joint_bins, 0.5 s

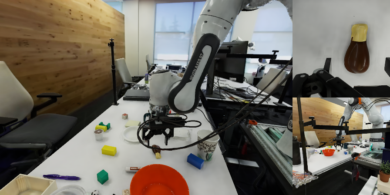R joints 3 35 0 -126 -1 162 68, 540 29 32, 0 0 -100, 90 44 0, 82. Camera 446 580 460, 25 -91 -33, -96 -27 1

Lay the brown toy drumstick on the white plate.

128 137 128 132 128 133 128 237
